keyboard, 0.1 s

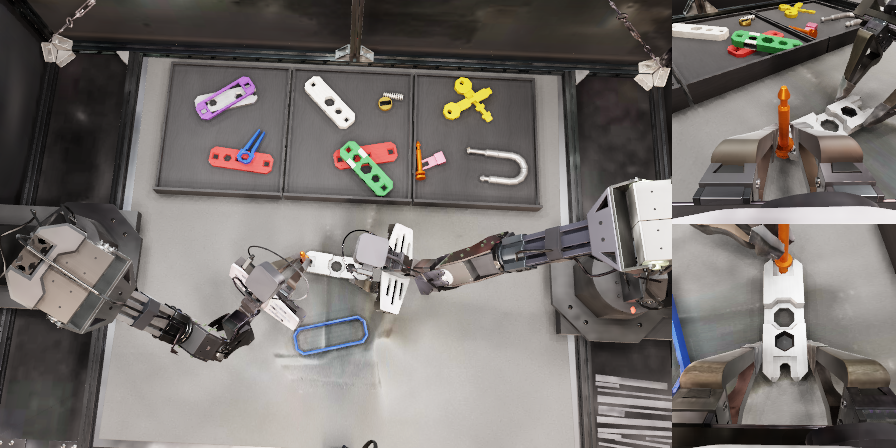R 40 1044 167, -66 74 12, 19 1 98, 36. L -59 1029 180, 61 41 68, 75 -3 -66, 8. Camera 1061, 0 97 23, 100 0 0

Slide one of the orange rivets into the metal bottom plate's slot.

R> x36 L> d2 x8
